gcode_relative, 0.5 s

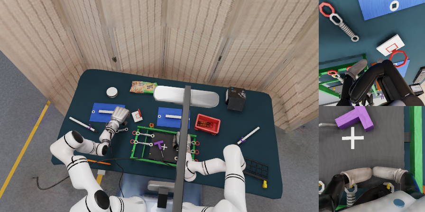R 372 -48 57, -6 38 -92, 99 -7 -10, 0, tips 15 98 106, 5 108 145, -8 77 94, -25 82 78, -43 75 77. L 481 251 90, 5 -46 -89, 97 -20 15, 23, tips 18 96 115, 44 117 141, 34 76 79, 51 74 70, 61 80 51. Camera 14 26 1205, 46 3 -89, 10 -99 2

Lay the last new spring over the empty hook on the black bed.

T1 G91 G1 X0.0 Y0.0 Z0.0 A0.0 B0.0 C0.0 S0.0
T2 G91 G1 X-22.9 Y23.4 Z-23.9 A-9.9 B5.5 C15.2 S29.4
